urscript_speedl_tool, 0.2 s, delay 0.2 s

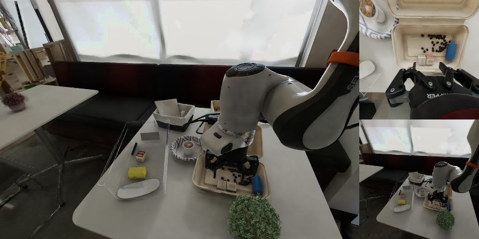R 120 446 325, 0 100 1, 97 1 -26, 76. Camera 518, -4 56 83, 100 7 0

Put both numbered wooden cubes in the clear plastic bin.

speedl(in_tool([-0.002, 0.004, 0.041, 0.00, 0.00, 0.00]), a=5)
rq_move(32)
